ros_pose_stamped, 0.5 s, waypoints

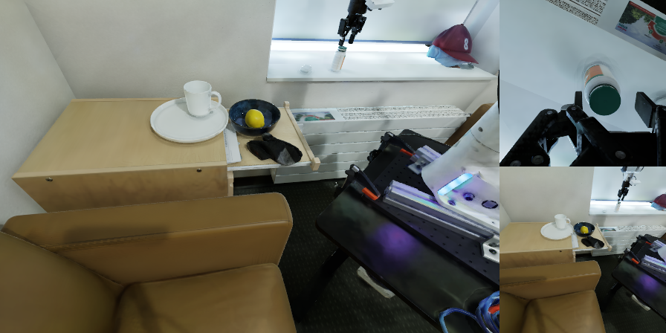R 588 -441 196, -2 0 -100, 18 98 0, 59. Camera 109 626 509, 47 -50 -73, -68 -73 6
pose: {position: {x: 0.5881, y: -0.4407, z: 0.1955}, orientation: {x: -0.091, y: -0.996, z: 0.000, w: 0.009}}
gripper: {position: 0.0592}

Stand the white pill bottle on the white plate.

pose: {position: {x: 0.5953, y: -0.4439, z: 0.1786}, orientation: {x: -0.093, y: -0.996, z: 0.002, w: 0.002}}
gripper: {position: 0.0593}
